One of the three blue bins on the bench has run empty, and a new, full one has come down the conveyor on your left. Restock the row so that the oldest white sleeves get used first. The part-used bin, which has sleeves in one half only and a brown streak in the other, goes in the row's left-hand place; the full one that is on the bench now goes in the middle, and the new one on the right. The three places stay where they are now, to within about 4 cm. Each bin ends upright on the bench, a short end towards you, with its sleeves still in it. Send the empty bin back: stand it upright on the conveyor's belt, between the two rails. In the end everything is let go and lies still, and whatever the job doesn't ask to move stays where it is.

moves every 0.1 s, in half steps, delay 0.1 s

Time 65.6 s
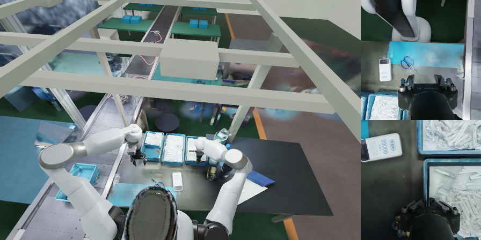C549 R546815399501600501508499600011e581685336 L438757363502598479400502499059e373650323

R490494497
R490486497
R490470497
R490458495
R490440495498500502513e496448492
R488426495498500502513e493438488
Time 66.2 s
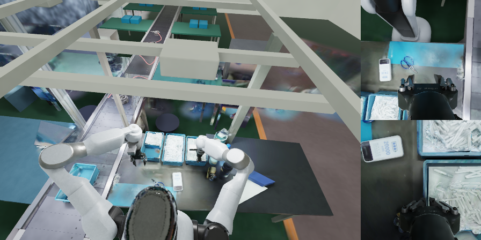C549 R546807399501600501509499600015e582679334 L438757363502598479400502499059e373650323

R493414486500498502540
R494412474498498502538
R503414450498500502527
R506416436498500502509
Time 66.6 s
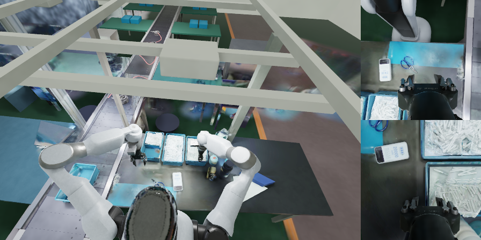C549 R547790395502600502509498600058e585666328 L438757363502598479400502499059e373650323

R510430427e525426440
R510442429e517430443
R507462446
R500476462
